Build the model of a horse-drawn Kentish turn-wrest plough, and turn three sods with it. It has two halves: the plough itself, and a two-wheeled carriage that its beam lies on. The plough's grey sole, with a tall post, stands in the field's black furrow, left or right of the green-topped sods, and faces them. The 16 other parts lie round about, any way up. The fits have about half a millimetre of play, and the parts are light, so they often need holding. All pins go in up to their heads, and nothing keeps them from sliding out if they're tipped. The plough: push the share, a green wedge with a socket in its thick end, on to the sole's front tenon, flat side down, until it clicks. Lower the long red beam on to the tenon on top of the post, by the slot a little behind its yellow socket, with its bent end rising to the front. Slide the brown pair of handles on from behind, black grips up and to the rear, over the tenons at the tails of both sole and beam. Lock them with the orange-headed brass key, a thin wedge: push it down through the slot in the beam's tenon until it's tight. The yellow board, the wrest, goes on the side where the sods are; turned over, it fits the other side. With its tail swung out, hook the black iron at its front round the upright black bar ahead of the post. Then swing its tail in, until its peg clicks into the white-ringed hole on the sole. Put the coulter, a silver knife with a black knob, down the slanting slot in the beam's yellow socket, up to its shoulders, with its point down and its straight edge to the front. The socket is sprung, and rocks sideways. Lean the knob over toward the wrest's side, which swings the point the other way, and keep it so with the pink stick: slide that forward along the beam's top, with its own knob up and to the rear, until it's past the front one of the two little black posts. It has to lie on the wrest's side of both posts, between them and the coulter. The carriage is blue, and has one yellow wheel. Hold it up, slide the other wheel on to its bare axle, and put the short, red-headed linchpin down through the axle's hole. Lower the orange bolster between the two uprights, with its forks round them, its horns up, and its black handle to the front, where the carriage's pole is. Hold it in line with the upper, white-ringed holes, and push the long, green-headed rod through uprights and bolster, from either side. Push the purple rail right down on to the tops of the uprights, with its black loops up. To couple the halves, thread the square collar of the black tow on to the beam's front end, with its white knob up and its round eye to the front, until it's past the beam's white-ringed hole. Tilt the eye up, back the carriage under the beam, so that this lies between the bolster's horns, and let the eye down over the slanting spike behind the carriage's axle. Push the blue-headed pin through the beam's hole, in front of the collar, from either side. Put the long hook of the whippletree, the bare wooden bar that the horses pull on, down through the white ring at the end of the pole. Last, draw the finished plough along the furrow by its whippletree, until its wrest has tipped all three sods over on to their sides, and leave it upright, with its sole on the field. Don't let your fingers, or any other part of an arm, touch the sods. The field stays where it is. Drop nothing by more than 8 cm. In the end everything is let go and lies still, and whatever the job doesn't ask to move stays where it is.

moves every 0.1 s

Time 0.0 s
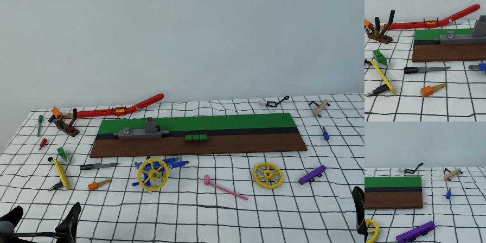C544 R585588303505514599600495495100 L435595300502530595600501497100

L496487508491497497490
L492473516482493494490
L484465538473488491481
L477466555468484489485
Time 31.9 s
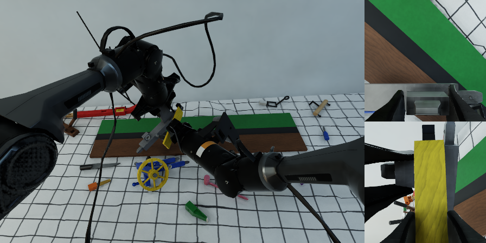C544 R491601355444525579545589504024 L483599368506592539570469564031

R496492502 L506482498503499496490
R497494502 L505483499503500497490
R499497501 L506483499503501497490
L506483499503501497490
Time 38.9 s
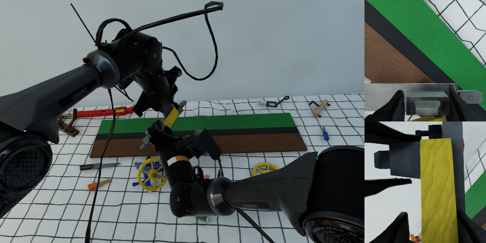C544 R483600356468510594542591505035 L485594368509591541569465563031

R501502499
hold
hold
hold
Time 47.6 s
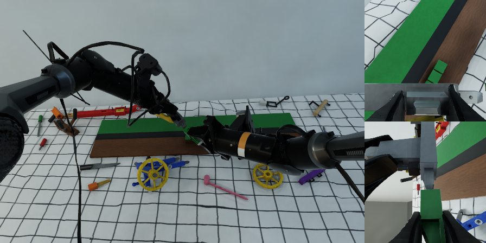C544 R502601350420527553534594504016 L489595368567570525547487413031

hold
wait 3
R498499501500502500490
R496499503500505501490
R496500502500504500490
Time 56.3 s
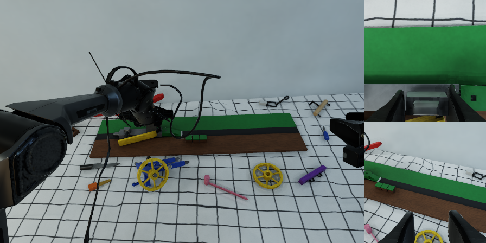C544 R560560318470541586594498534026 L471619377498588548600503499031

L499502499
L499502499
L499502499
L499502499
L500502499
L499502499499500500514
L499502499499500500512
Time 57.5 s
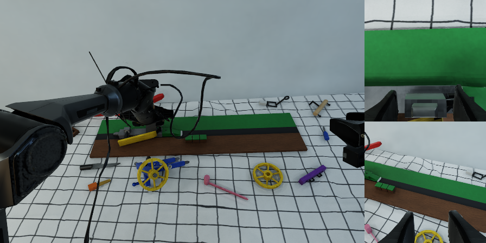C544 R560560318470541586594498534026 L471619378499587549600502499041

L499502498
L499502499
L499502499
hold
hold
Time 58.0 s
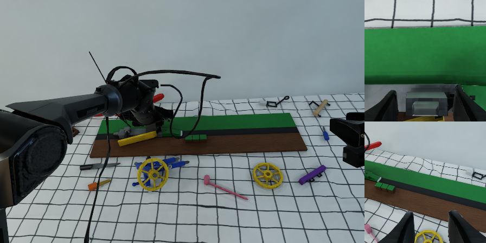C544 R560560318470541586594498534026 L471619378498588548600503499041

L501491494
L501482489
L497462492505499498500
L495447496509500497500
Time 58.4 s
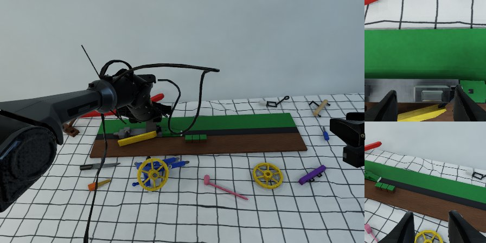C544 R560560318470541586594498534026 L470611376499586550600502500041

L485447513514499496500
L474453529517499496500
L461475544518498497510
L453491553517498499510
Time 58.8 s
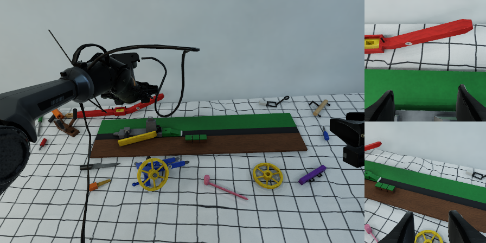C544 R560560318470541586594498534026 L461598385500577564600498502048

L449504553516498500511
L446515550514498502507
L454531539508498502500
L462543530503499502500
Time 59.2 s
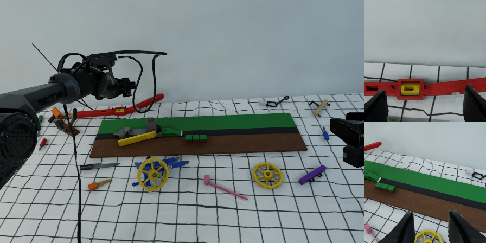C544 R560560318470541586594498534026 L443605400497569573600498506057

L476547518499500502500
L486547510497500501500
L494536505497500500500
L497526504498501500500
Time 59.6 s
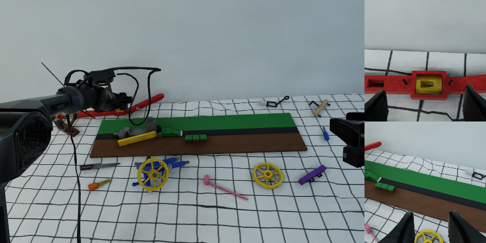C544 R560560318470541586594498534026 L438620402495573569600500506057

L499513504
L499505504
L500501504
L500500504
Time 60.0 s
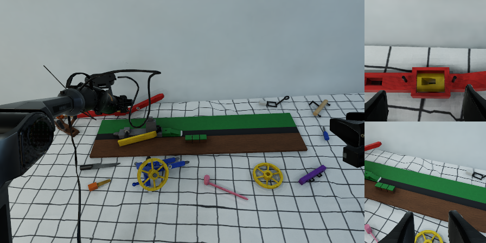C544 R560560318470541586594498534026 L438622402495573568600501506057

L500501504
L500501503
L500501502
hold
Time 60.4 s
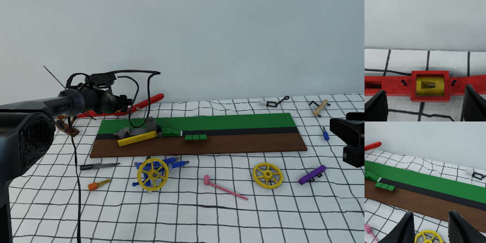C544 R560560318470541586594498534026 L438622403496572569600500505057

hold
hold
hold
L502507507
L503513514
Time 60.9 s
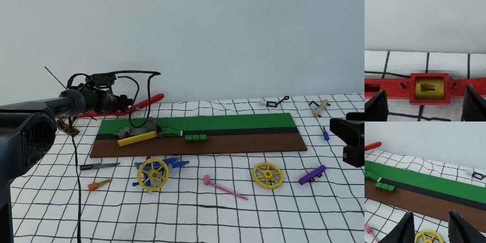C544 R560560318470541586594498534026 L438623405496572569600500505057

L501516517
L498517516500499500500
L498511509
L498505503
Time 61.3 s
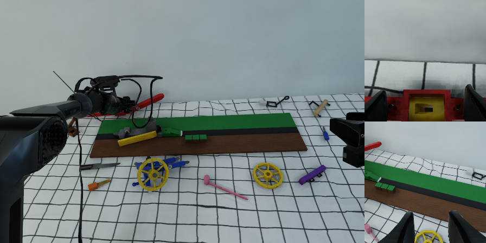C544 R560560318470541586594498534026 L438629409496572570600500505057

hold
hold
hold
hold
hold
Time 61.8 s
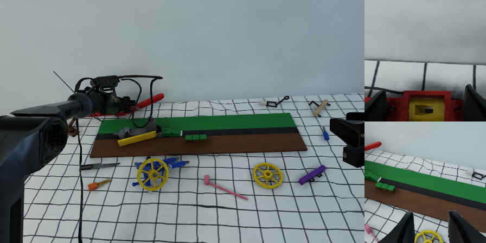C544 R560560318470541586594498534026 L438629409496572570600499506057

hold
L499500499500500501486
L500500500500501501486
L500499500500501501493
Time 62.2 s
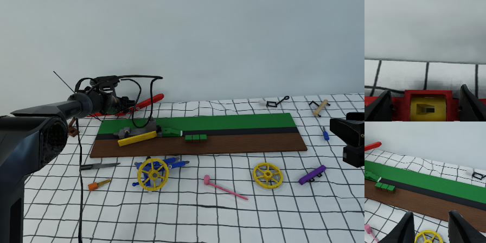C544 R560560318470541586594498534026 L438629409495572570600500506049

L500499500500501500494
L500499500500500500494
L500500500500500500494
L500500500500500500504
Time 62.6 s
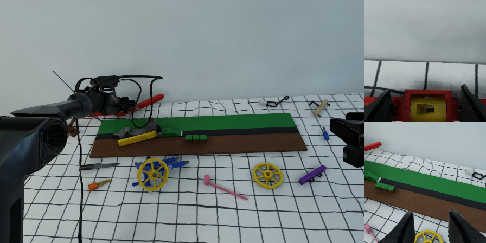C544 R560560318470541586594498534026 L438629409496572570600501506049

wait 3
L502489500
L503478500
L518467494500501499500
L534456490502502499500
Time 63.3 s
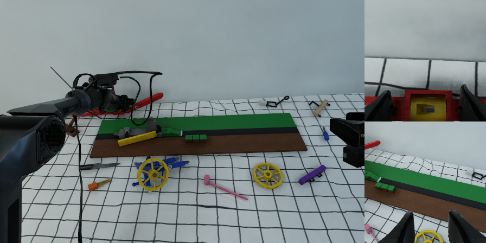C544 R560560318470541586594498534026 L438624408495573568600501506049

L551450484503503498500
L562453478503504497500
L563458471503504498500
L559462467503503498500
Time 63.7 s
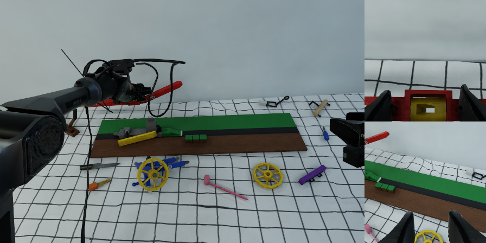C544 R560560318470541586594498534026 L457610401499572570600498503049

L557469462
L557475459501501499500
L554482457500501500500
L550487457
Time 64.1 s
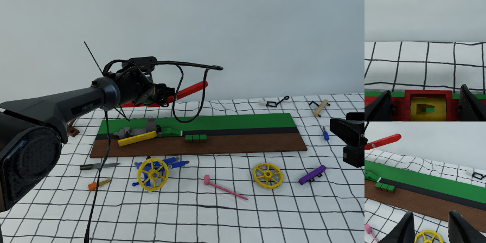C544 R560560318470541586594498534026 L476603388501571570600498501049

L539494463
L531498469
L518505482
L508510492
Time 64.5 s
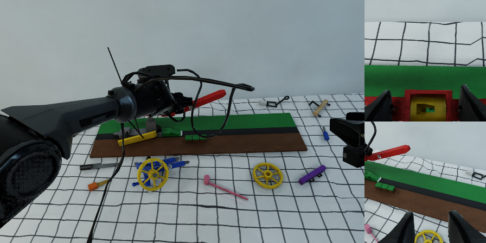C544 R560560318470541586594498534026 L485603379500571570600499501049

L502507497
L503503499
L504501499
L505500499
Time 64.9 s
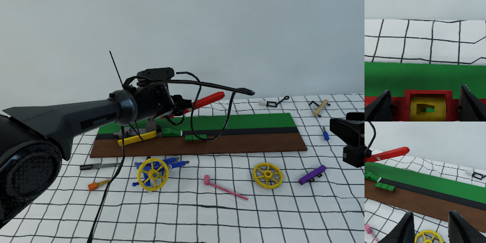C544 R560560318470541586594498534026 L484605378499571570600499503049

L505501500
L505500500
L504500499
L504501499
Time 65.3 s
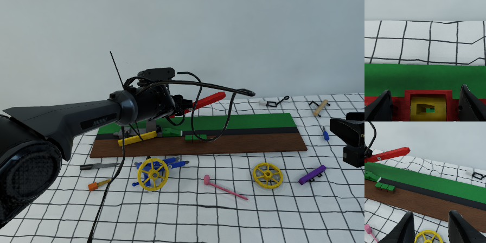C544 R560560318470541586594498534026 L485605378500571571600499502049

L502501499
hold
hold
hold
L500503501500500501500
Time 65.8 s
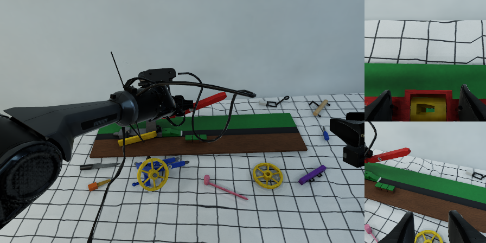C544 R560560318470541586594498534026 L485605378500570571600499501049

L499506502
L499508503500501502500
L499507502
L499508501
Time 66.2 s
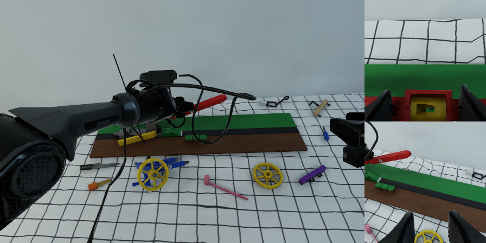C544 R560560318470541586594498534026 L485606379500570571600500500049

L498509501
L498510501
L498511501
L498512501499499500500
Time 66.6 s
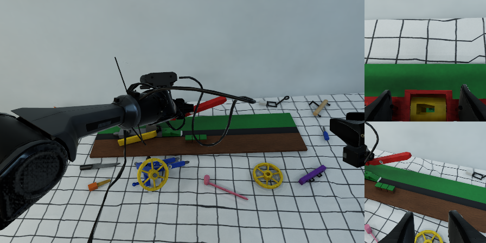C544 R560560318470541586594498534026 L485608379500570572600500500049

L498514501
L498512500
L498507501
L497504501
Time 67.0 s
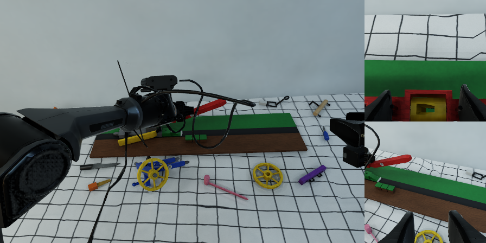C544 R560560318470541586594498534026 L485610379500570571600500500049

L498505501
L498505501
L498505501
L498504500
L498504500
L498504500
L498503500
L499503500
L500503500
L500503500
L500503499
L500503499
L500502500
L500502500
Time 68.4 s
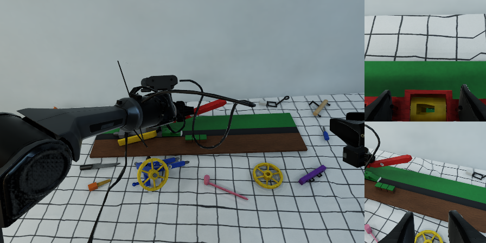C544 R560560318470541586594498534026 L486610379500570572600500500049

L500502500499500500514
L500502499499500500512
L499500499500500500507
L497500499
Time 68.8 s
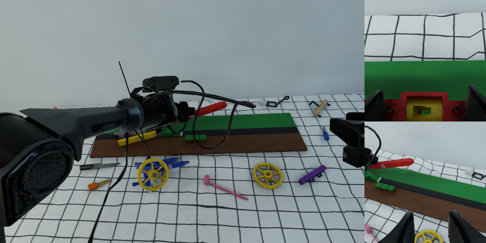C544 R560560318470541586594498534026 L486611379501570571600500499061

L497500499
L497500499
L497500499
L498500499
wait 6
L500493491
L502485483
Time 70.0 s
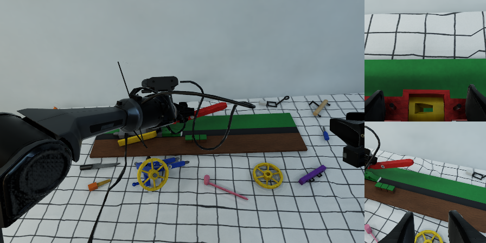C544 R560560318470541586594498534026 L485610378500570571600500499061

L496466481502502496500
L492447483505505492500
L476457495507510486491
L466474505508513484491
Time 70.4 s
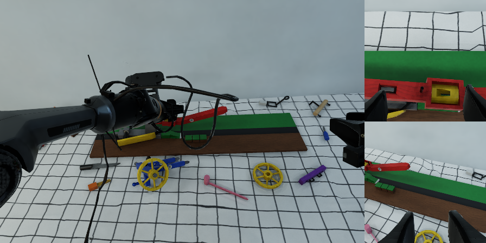C544 R560560318470541586594498534026 L478603372508571570600492496055

L471485510508512487495
L465485515514506491490
L454480520520501493490
L444475521523495497488
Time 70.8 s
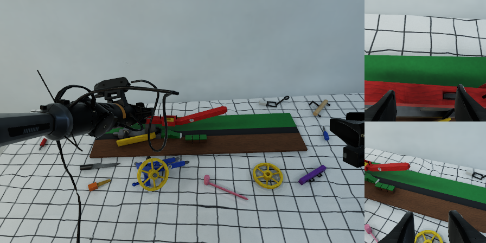C544 R560560318470541586594498534026 L461606374517564575598482493042

L459474517520496500492
L454471516521492504500
L445469513521488506494
L431469510521485510494
